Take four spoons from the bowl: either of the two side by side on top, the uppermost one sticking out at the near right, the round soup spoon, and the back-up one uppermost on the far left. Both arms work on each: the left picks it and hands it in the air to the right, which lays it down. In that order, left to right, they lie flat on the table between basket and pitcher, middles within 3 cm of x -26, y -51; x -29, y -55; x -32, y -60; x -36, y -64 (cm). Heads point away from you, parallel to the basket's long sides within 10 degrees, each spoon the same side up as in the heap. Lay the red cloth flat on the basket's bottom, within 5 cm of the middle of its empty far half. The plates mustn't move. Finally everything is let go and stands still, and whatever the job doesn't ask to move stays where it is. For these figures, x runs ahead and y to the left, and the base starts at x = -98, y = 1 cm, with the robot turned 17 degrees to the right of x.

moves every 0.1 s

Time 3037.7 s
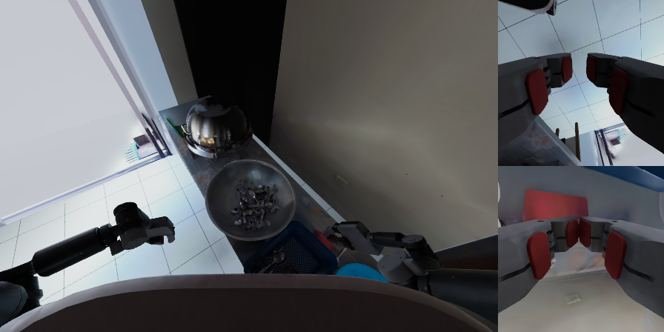C551 R605741324474591533437458566013e599620249 L395724313490599507403492479030e370613258 E500550

R499509499 L500506500500500500506e507504497
R500508499 L500505499e507504497
R500510499e512499500 L501506499
R499510498e513499500 L500506500499500500508
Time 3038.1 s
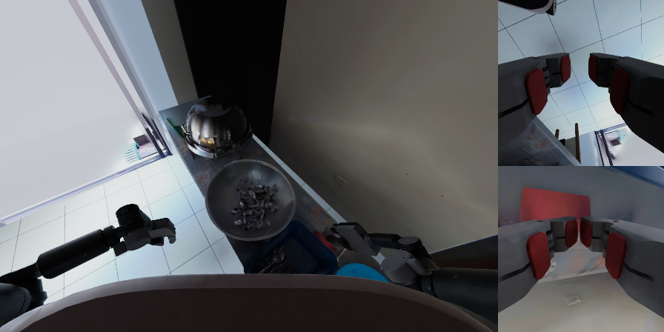C551 R605745325474591533437458566014e602620250 L395727312490599507403491479031e372615257 E500550

R500509498 L500504500
R500509498 L501504501
R500507499 L501504500500501500508
R500505500 L500503500
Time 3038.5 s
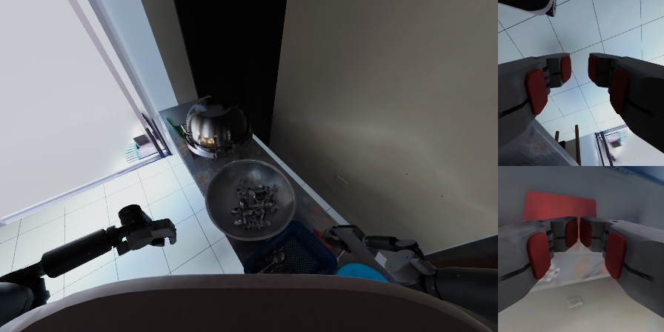C551 R605749323474591533437458566015e605620251 L395729312490599506403491479028e372615257 E500550

R500504499 L499502500
R500505499 L500502500501500500507
R500505499e510498502 L501503500
R500504500e510498501 L500503499
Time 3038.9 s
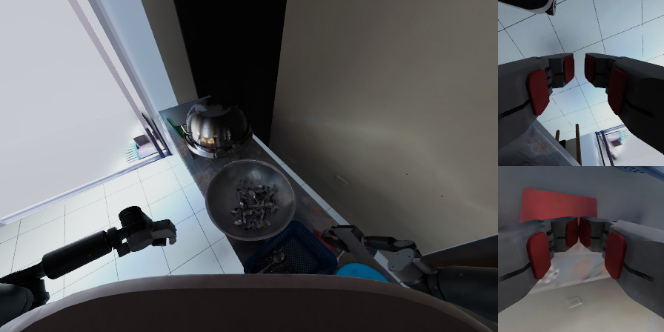C551 R605751324474591534437458566013e607619251 L395730313490599507403492479023e373615257 E500550

R500504498 L500502500500500500507
R500503499 L500501500
R500503500 L500501500
R500502500 L500501501500500500505
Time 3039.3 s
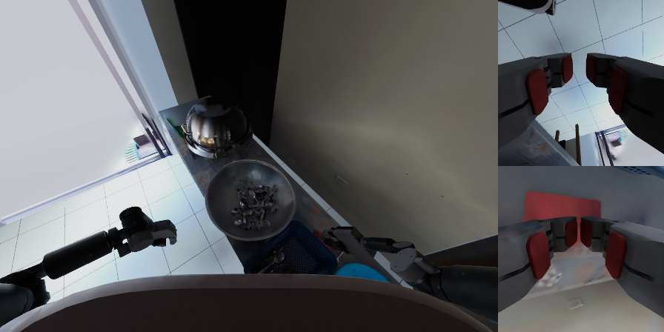C551 R605753323474591533437458566015e609619252 L395732313490599507403491479030e373615257 E500550

R499502499 L500501500500500500506
R500502500
R500501500 L500501500
R500501500 L500501500500500500508e505502499
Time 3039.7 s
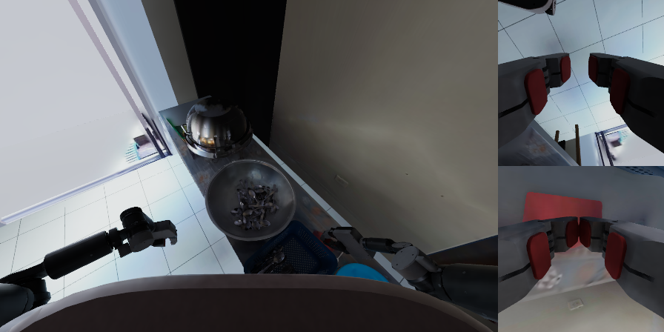C551 R604754323474591533437458566013e610618253 L395732313490599507403492479033e373615257 E500550

R500502499 L500501500
R500502500
R500502500 L501501500500500500506
R501501500
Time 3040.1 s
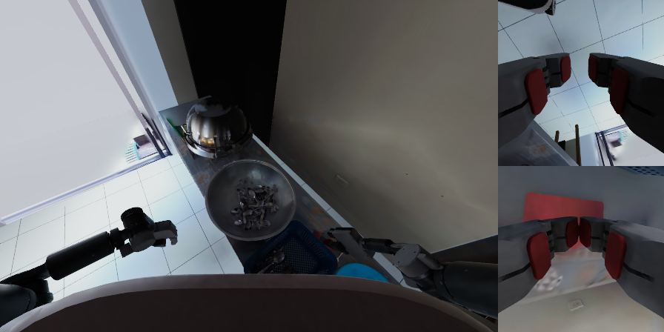C551 R604755323474591533437458566013e612617254 L395733313490599507403491479028e374616256 E500550

R501501500 L500501500
R500502500 L500501500500500500506
L500501500500500500505
R500500500
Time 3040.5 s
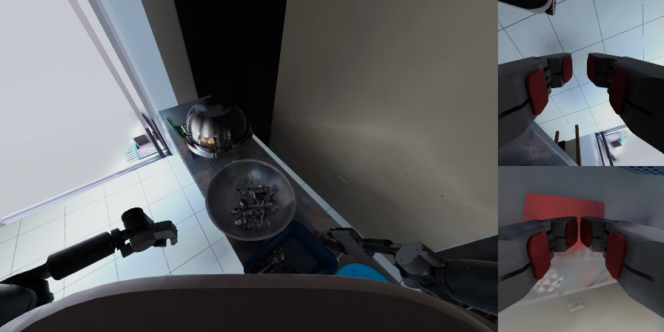C551 R604756323474591533437458566014e613617255 L395733313490599507403491479026e374616256 E500550

Re505497504
Re505497503 L500499500500500500508
Re505498502
Re505498501
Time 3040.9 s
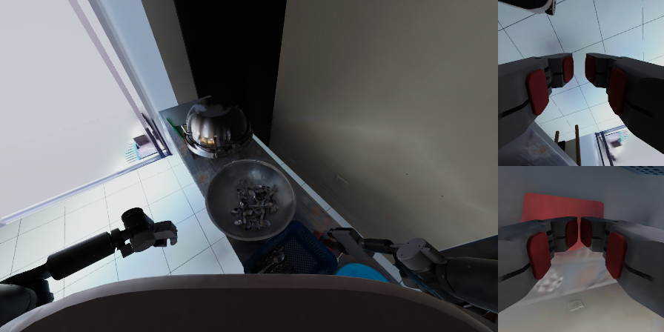C551 R604756323474591533437458566015e613616256 L395734313490599507403491479028e374616256 E500550

Re505498501 L500499500500500500506
Re505498501
Re505499501
Re505499500 L500499500500500500506
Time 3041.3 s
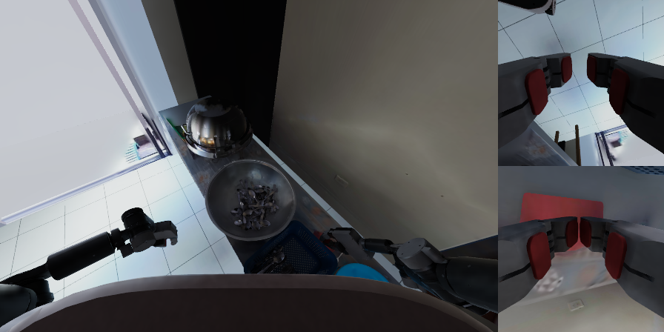C551 R604756323474591533437458566014e613616256 L395734313490599507403491479028e374616256 E500550

Re505499500 L500499500500500500506
Re505498501
Re505498501
Re505499500 L500500500500500500509
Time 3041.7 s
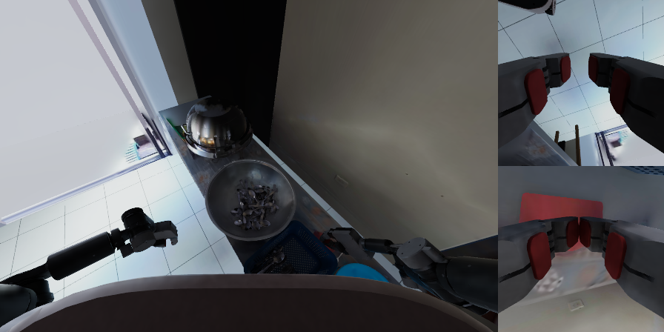C551 R604756323474591533437458566014e613616256 L395734313490599507403491479032e374616256 E500550

Re505499500
Re505498501
Re505499501 L500499500500500500507
Re505499500
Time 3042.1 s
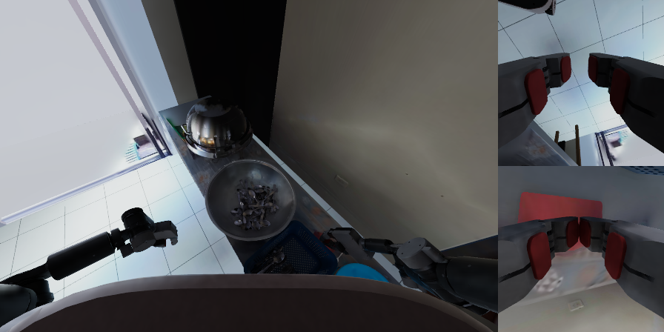C551 R604756323474591533437458566013e613616256 L395734313490599507403491479032e374616256 E500550

Re505499500
Re505499501 L500500500500500500506
Re505498501
Re505499500
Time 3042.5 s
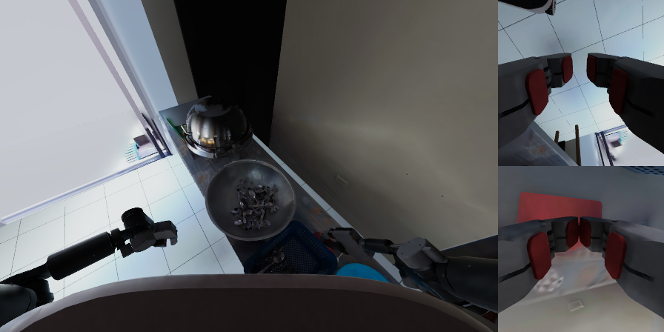C551 R604756323474591533437458566013e613616256 L395734313490599507403491479026e374616256 E500550

Re505499500
Re505498501 L500499500500500500508
Re505498501
Re505499500
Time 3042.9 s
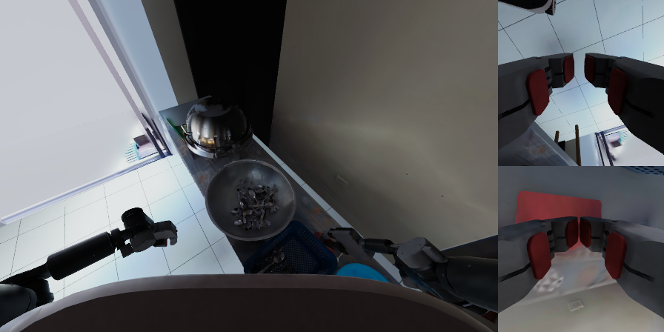C551 R604756323474591533437458566014e613616257 L395733313490599507403491479028e374616256 E500550

Re505499500 L500499500500500500507
Re505499500
R500501499499500501500e509494507
R500502500e513491510 L500500500500500500507
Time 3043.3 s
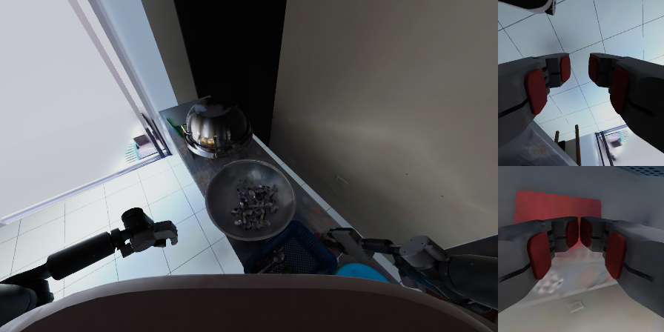C551 R604756323473591532438458566014e615615258 L395733313490599507403491479033e374616256 E500550

R501501501
R503502500
R503503499
R504504500 L501501500500500500506
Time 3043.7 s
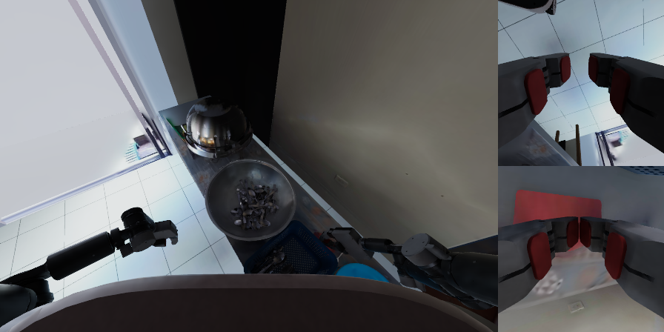C551 R604756323473591532438458566014e617614259 L395733313490599507403492479034e374616256 E500550

R504503500
R504504499
R504505498 L500500500500500500508
R504505499
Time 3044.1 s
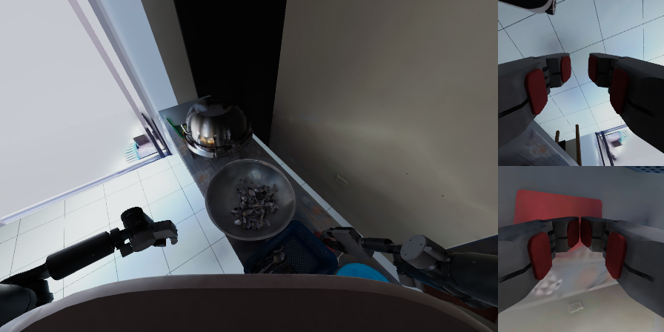C551 R604756324473590533438457566014e617614260 L395732313490599507403492479032e374616256 E500550

R504504499
R504504498 L500500500500500500507
R500500500
R500500500500500500500
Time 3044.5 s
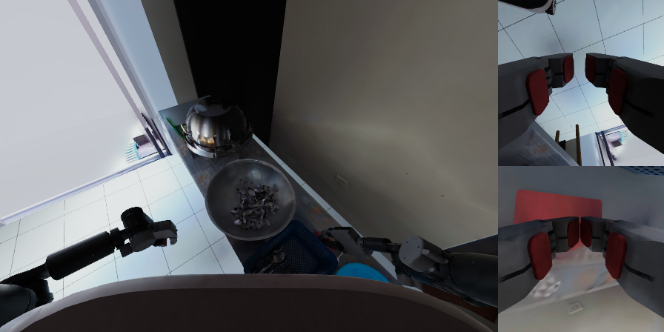C551 R603756324473590533438457565014e617613260 L395732313490599507403492479024e374616256 E500550

R504500501 L500500500500500500506
R505501498
R505502498
R505502499
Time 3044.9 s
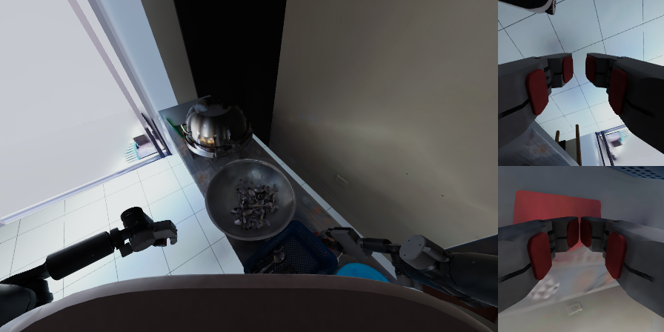C551 R602756324472590533438457566014e617614260 L395732313490599507403492479029e374616256 E500550

R505502499 L500501500500500500507
R503501499
R502501499
L500500500500500500507
